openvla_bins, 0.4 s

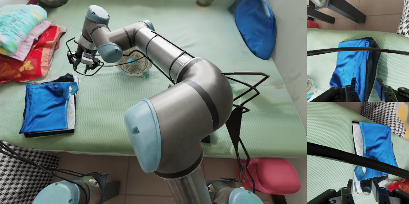R -363 -163 716, -56 46 69, -82 -16 -55, 40. L -805 -9 638, 56 31 76, -81 37 45, 41. Camera 799, 0 -47 -88

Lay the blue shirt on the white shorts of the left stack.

done
